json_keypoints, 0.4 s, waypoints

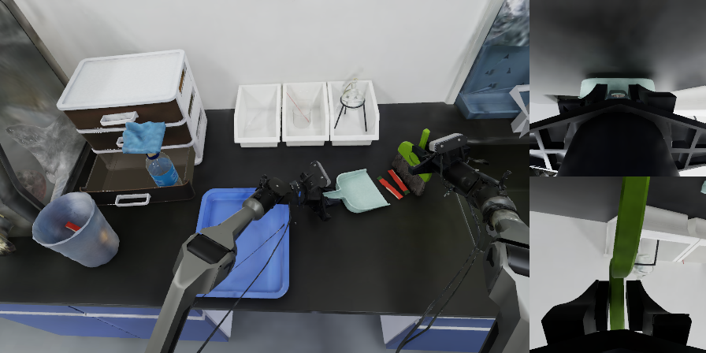R 602 -339 143, 88 35 -31, -39 92 -7, 16. L 504 -98 40, 31 -77 -56, 92 38 -1, 26. Camera -8 -4 852, 58 11 -81, 7 -99 -9
{"right": {"points": [496.3, -380.9, 181.2, 609.2, -355.6, 144.7, 595.3, -322.5, 142.3]}, "left": {"points": [466.7, -6.0, 107.7, 525.4, -89.0, 40.0, 483.0, -106.6, 40.3]}}

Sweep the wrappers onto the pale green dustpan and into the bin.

{"right": {"points": [491.7, -374.2, 175.7, 604.8, -350.3, 140.0, 594.4, -322.5, 138.1]}, "left": {"points": [465.9, -6.4, 107.5, 513.7, -93.9, 39.9, 495.2, -101.7, 40.0]}}
